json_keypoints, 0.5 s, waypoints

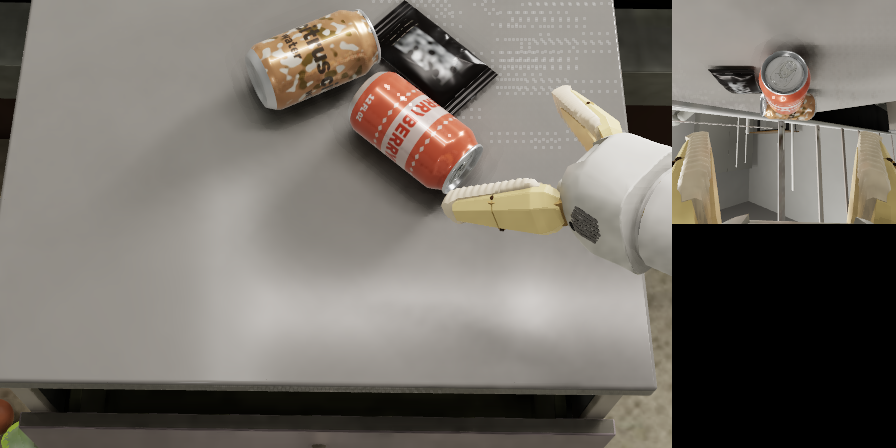R 599 -185 110, 59 61 -52, -72 70 0, 124. Camera 163 -42 913, 42 0 -91, 0 -100 0
{"arm": {"points": [527.9, -258.8, 173.0, 650.9, -235.7, 110.1, 547.5, -134.9, 110.7]}}

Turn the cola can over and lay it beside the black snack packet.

{"done": true}
